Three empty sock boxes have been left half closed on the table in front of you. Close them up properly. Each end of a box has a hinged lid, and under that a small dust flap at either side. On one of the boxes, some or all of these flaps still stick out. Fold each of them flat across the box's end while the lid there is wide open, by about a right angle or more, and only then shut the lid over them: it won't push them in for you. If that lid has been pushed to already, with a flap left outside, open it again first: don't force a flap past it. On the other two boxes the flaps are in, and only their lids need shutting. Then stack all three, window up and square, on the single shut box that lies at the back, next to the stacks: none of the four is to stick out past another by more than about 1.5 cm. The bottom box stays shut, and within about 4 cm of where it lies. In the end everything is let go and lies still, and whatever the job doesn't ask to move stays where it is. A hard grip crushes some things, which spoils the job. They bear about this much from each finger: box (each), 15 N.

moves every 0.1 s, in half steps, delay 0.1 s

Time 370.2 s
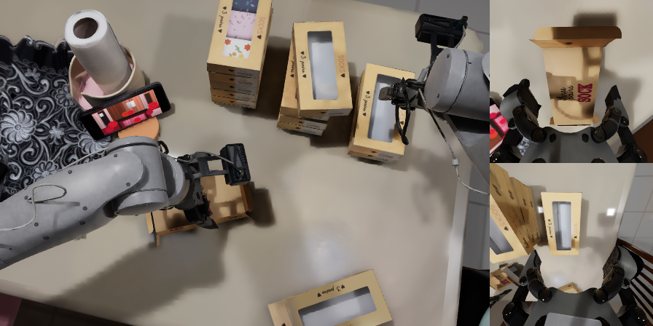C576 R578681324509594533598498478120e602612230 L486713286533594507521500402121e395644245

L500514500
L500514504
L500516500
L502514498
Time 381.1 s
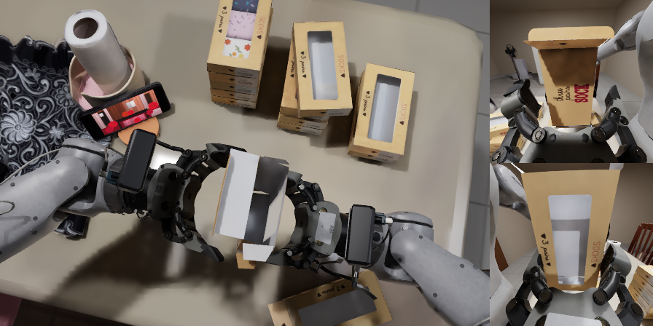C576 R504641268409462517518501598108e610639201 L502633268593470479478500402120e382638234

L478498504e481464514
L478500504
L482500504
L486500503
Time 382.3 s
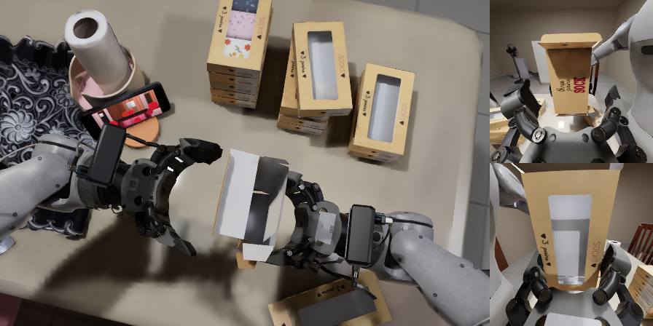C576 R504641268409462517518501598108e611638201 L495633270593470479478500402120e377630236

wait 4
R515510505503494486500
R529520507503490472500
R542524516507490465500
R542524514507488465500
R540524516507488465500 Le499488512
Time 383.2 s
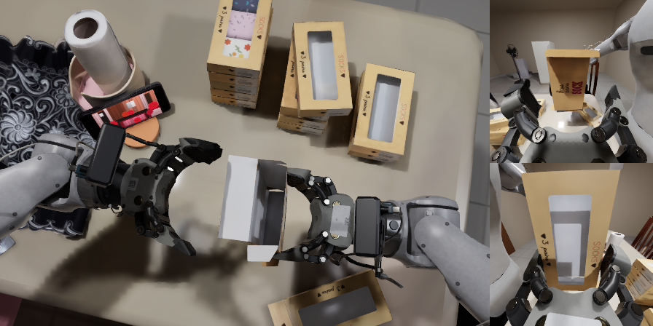C576 R510646269402483507508496600108e613633202 L495633270593470479478500402120e377629236

R540522514507488465500 Le499484514
R540522514507488467500
R540524514507488467500e509446529
R540524516507488465500e508414543
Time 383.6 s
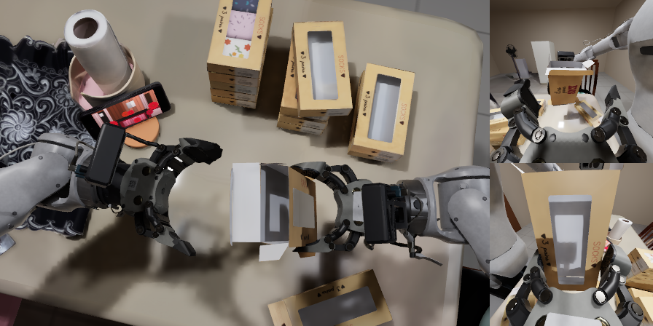C576 R518651270400506497497491600108e615624206 L495633270593470479478501402120e377628237

R542522514506486463500
R542522514506486463500
R540522514506486463500 Le499484512
R535522512507486467500 L514520521499498510500e506488523
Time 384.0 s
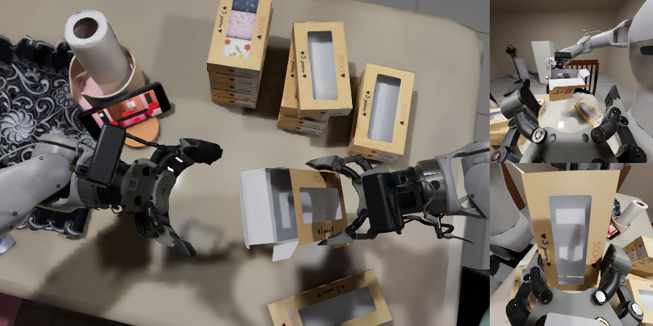C576 R526657273406531488485490598108e615608214 L495633270593470479478500402120e377628238

R533520511505488469500 L528542537498498524500
R525514510504492476500e479442528 L526536536498498520500
R525514510504490476500 L524532536498498520500
R529518509505488473500 L529544543497498526500
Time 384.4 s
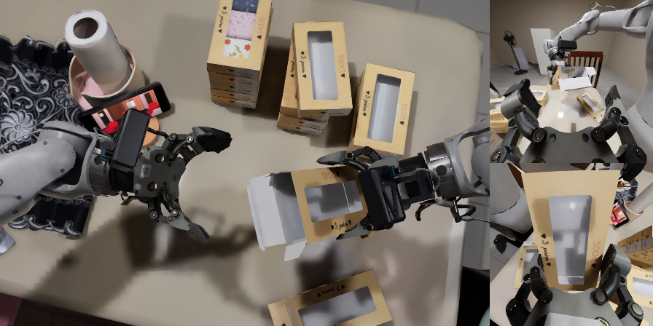C576 R532660274414548483476491597108e611595220 L500641277597485481480495402120e380627243

R525514508504490478500 L526534538500498520500
R525514508504492478500 L526534536500498520500
R529520509503490474500 L530542541496498524500
R525516508504490478500e468456523 L526534538498498520500
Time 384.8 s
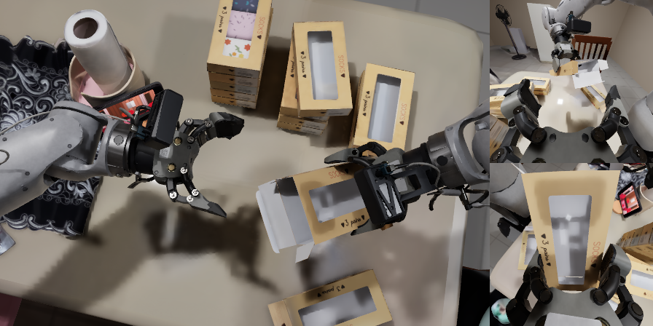C576 R537664276426564478467494594108e605586224 L506650286599503483484490402120e385627249

R525514508504490478500 L528534537500498520500e526488536
R529516507504490476500 L528540539498498524500e530486539
R525514508504492478500 L526534536498498522500
R519512506502494482500e464464518 L527522529499498512500
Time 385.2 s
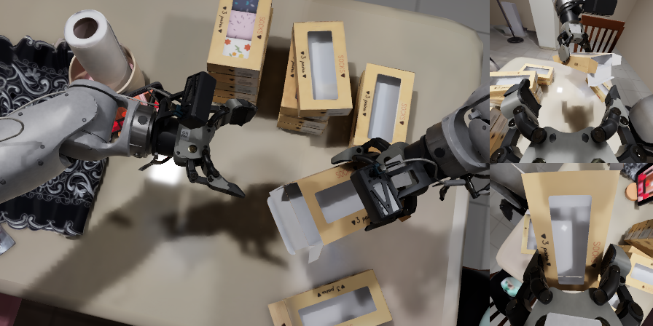C576 R542667277437574476461496592108e600581227 L511657292597517484487486402120e390627254

R517510504503494486500e462464518 L526516521
R515508505503494488500 L524512516500500504500
R511506505501496490500 L519512512
R508504503501498492500e469478513 L517508510
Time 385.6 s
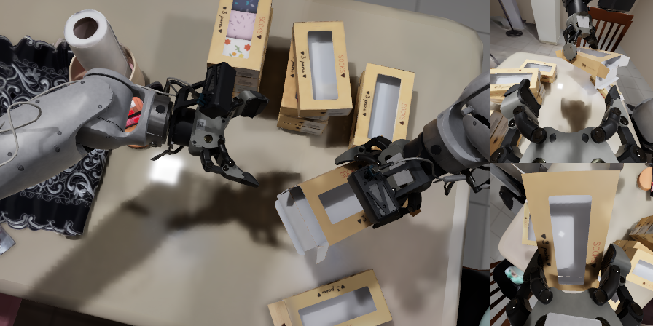C576 R544669278444579475457499590108e595576230 L515659296597519484487486402120e394628258

R508504503501498494500e465472514 L513508509
R508504501499498494500 L511508509500500504500e509488513
R506504501499498494500 L511506507e510486515
R504502502e469482511 L511504507
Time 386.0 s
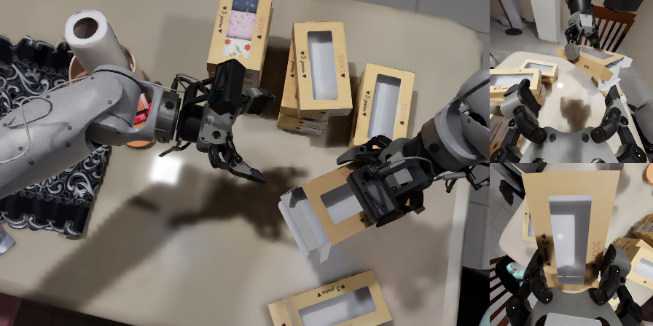C576 R546670278447581474456500590108e590572232 L517661297597521484487486402120e397628259

R506502501502498496500e461476512 L511506507
R508504501501498494500 L509504505
L504502504
hold
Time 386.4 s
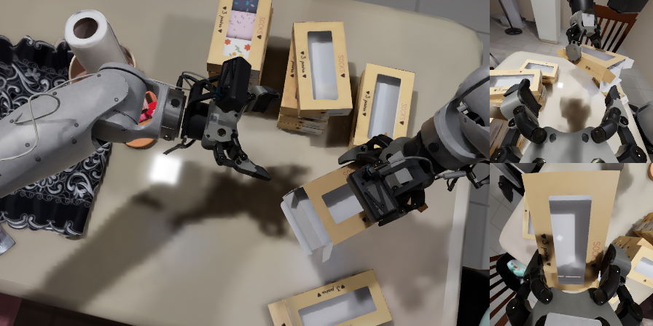C576 R547670278449582474455500590108e586570233 L519661298597521485487486402120e398627261

hold
hold
hold
hold
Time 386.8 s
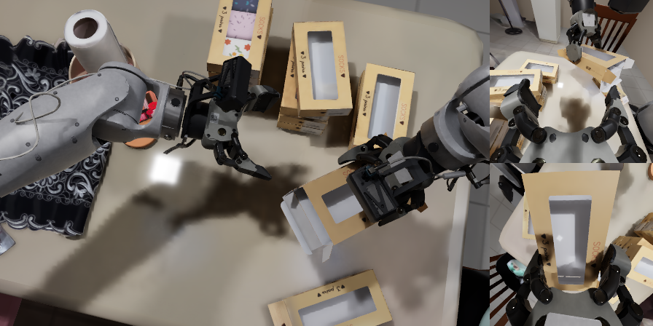C576 R547670278449582474455500590108e586570233 L519661298597521484487486402120e398627261

hold
hold
L512502501500500502500
L526506501502500504500
L532506499
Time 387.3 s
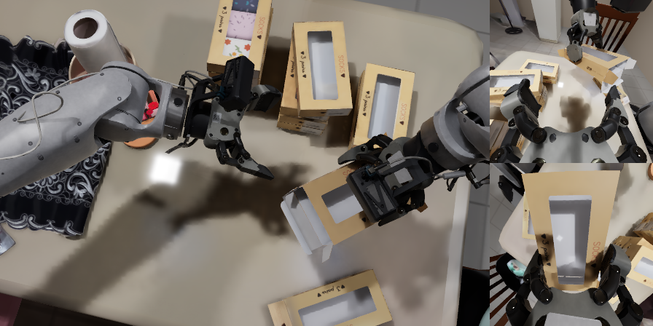C576 R547670278449582474455500590108e586570233 L521662299596522485488486402120e400627262

L530506499502502504500
L523506492
L518502484
L511502475
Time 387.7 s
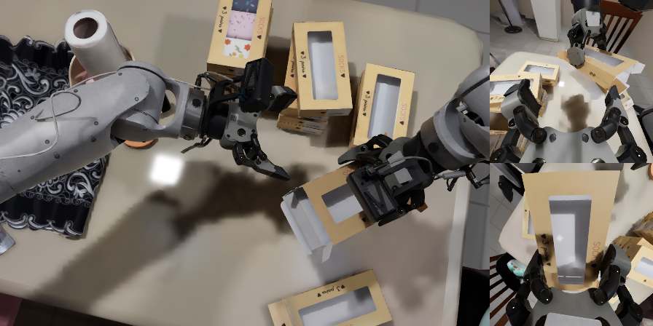C576 R547670278449582474455500590108e586570233 L526662298596524485488488402120e403628263

L507502471
L502504480
L503506486
L505506487
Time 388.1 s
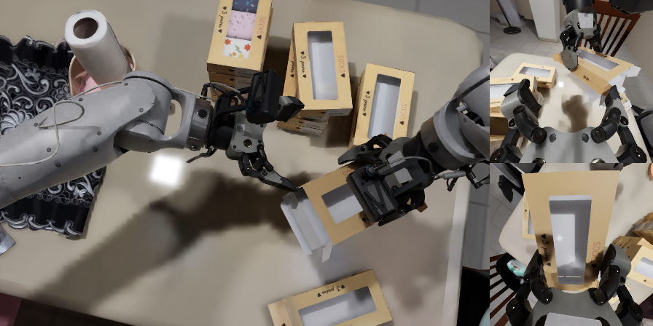C576 R547670278449582474455500590108e586570233 L528662294596524485487488402120e402629263

L505506487
L507506487
L509506489
L513508487
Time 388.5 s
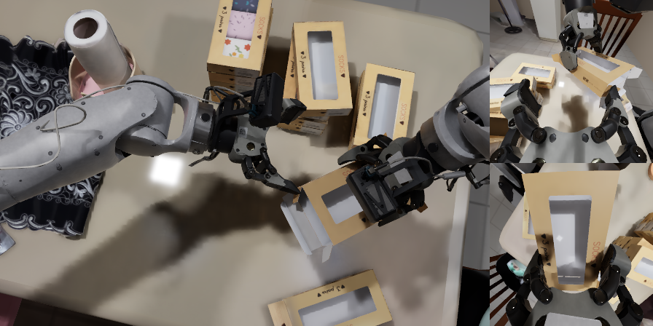C576 R547670278449582474455501589108e586570233 L529662293596524485488488401120e403629263

L509506489
L509506487
L509506489
L507504489e505494506
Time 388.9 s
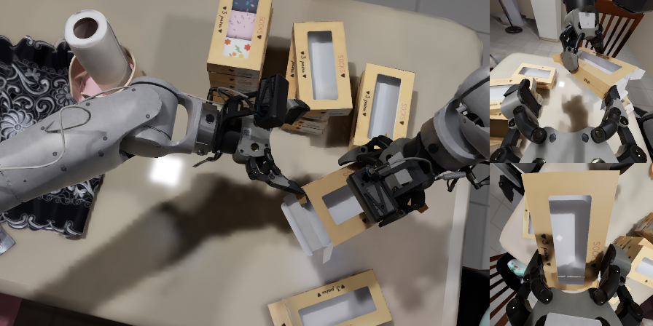C576 R547670278450582474455501589108e586570233 L531663293596524486489488401120e404629263

R496498502 L505504487e502494504
R496496502 L503502488
R496496502 L503500490
R496496502 L503500490
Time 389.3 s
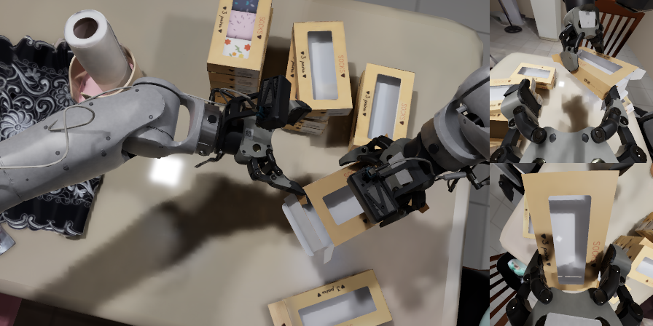C576 R547671278450583474455501589108e586570233 L531663293596524486488488401120e403628263

R496496502 L501500490
R496496502 L501502490
R496496502 L503502490
R498498504 L475492476
R503498506 L450484463
R509502509e477494510 L441484458
R519500512502506496500e473486507 L445482457500498498496
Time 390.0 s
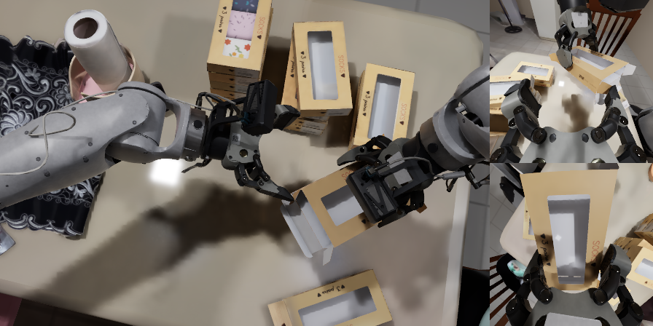C576 R548670279448582475456500590108e585569233 L523660287596524485488488401119e395625259

R523498506499510494500 L444480465502490498495
R525492506499518494500 L469484471506480495492
R526490501499524494500 L496488478510472495492
R528484501499528492500e486462481 L507490473511472493492
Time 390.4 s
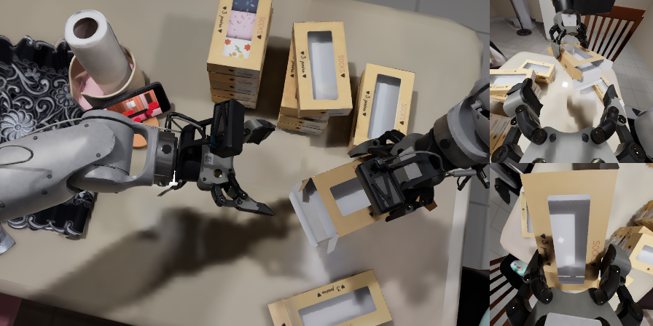C576 R552669281449584481467501594108e583565232 L518657284598522500502493400111e386624252

R530482501499532492500e476456482 L507488473511472491492e480520464
R534482501501532490500 L507490473509470493492e485526467
R532482499501532490500 L507490473509470493492
R530482499499530490500 L507490471509472493492
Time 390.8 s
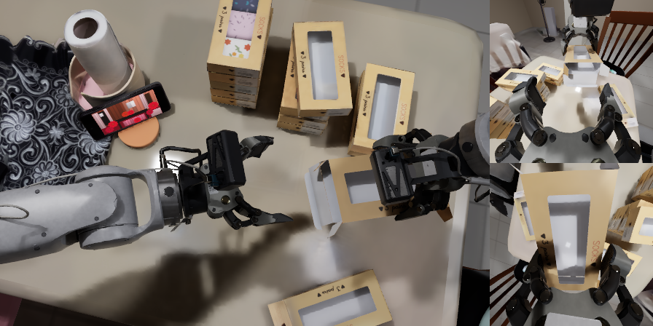C576 R557665282451587494491502600108e580558228 L520654281596515525525503403100e384628247

R530482499499530492500 L509492471509472493492
R522486498499524494500e469474491 L521496474505484493492
R516492496500514496500e468482497 L528504477500496498492
R512496497500508496500 L523506490498498500492
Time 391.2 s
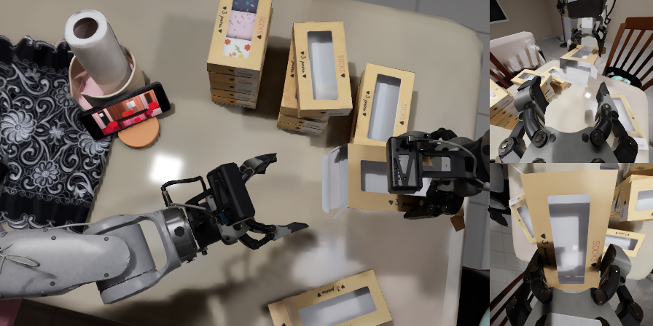C576 R562662282454589502508502600108e577553225 L523653277592509539538506408089e386633246

R508498499500508496500 L518504494500498500492
R506498499500506498500 L514504497500498500492
R504498498500504498500 L514504495498498500492
R506498497500506498500 L512504495500498500492
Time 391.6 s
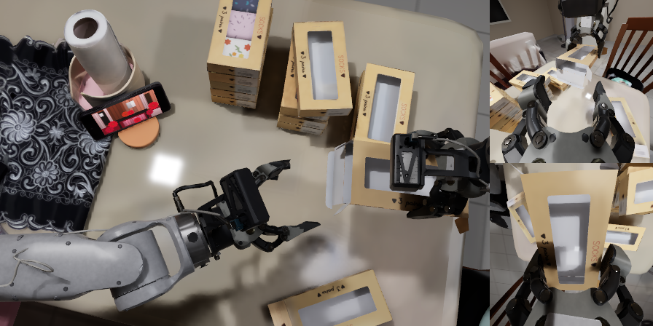C576 R563662282456590505513501599108e574552225 L526653277591509540540506409077e389636247

R504498498 L512504495500500500492
R506498497498504498500e478496504 L512506497498500500492
Re477496506 L508504497500498500492e508514495
L502504498500500500492e501510494
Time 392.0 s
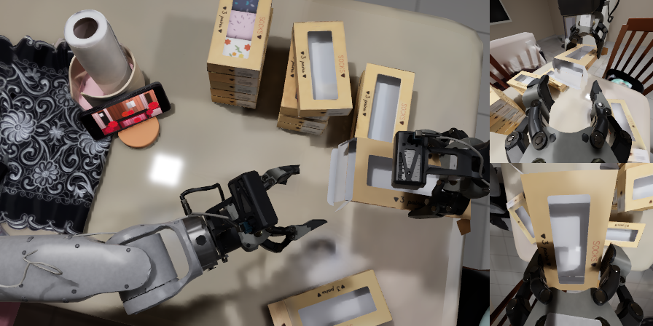C576 R564661282457590506516501599108e572551225 L529653276591508541540507409066e391638247

L500504498498500500492
L498502500498500502492
L498502500498500502492
L500500500500500500492
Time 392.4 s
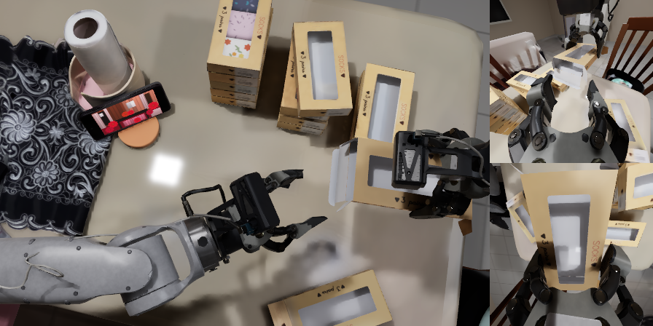C576 R564661282457590505516501599108e571551225 L529653276591509541540506409054e391639247

L498502500500500500492
L498502500500500500493
hold
hold
